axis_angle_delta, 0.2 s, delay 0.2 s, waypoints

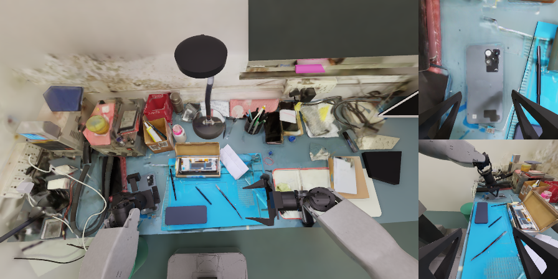R 447 -167 181, 0 95 -31, 100 0 0, 89. L 498 230 41, 38 8 -92, 22 -97 1, 88. Base. Head 0 63. Camera 415 -54 774, 41 1 -91, -2 -100 -3

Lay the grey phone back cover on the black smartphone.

right position: 0.1 0.0 0.1; rotation: 0.93 -0.37 -0.01 0.7; gripper: 9.0
left position: 0.3 0.2 -0.5; rotation: -0.56 0.03 -0.83 0.8; gripper: 9.0
base: -0.1 0.1 0.0
head: 0.0 0.2
